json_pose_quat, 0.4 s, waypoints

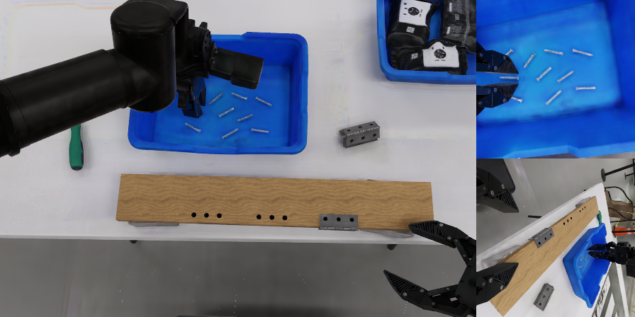R 240 -204 88, 42 71 -57, 86 -51 0, 79. L 509 142 31, 0 1 -100, -98 19 0, 15. Camera 152 5 854, 29 6 -95, 4 -100 -5
{"right": {"position": [0.240, -0.204, 0.088], "rotation": [0.231, -0.770, -0.439, -0.402], "gripper": 0.079}, "left": {"position": [0.509, 0.142, 0.031], "rotation": [0.002, -0.635, 0.773, 0.003], "gripper": 0.015}}

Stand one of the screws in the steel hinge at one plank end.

{"right": {"position": [0.240, -0.204, 0.087], "rotation": [0.231, -0.770, -0.438, -0.402], "gripper": 0.080}, "left": {"position": [0.510, 0.141, 0.015], "rotation": [0.003, -0.635, 0.773, 0.000], "gripper": 0.014}}
